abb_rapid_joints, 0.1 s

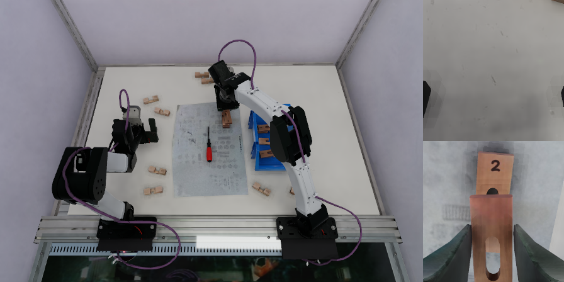R joints 33 132 116 -48 13 22, 454 -40 77, 49 6 -87, 13 -99 1, 28. L joints -2 90 22 46 3 -1, 379 286 47, 92 -6 -38, -5 -100 4, 87. Camera -173 1 948, 48 2 -88, 1 -100 -2
T_ROB_R: MoveAbsJ [33.2,131.8,116.1,-47.7,12.7,22.3], vmax, fine, tool0;
T_ROB_R: g_MoveTo 27.8;
T_ROB_L: MoveAbsJ [-1.7,90.3,21.9,45.9,2.5,-1.2], vmax, fine, tool0;
T_ROB_L: g_MoveTo 86.8;

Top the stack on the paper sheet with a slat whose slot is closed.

T_ROB_R: MoveAbsJ [33.3,132.5,111.7,-38.8,16.7,26.8], vmax, fine, tool0;
T_ROB_R: g_MoveTo 0.6;
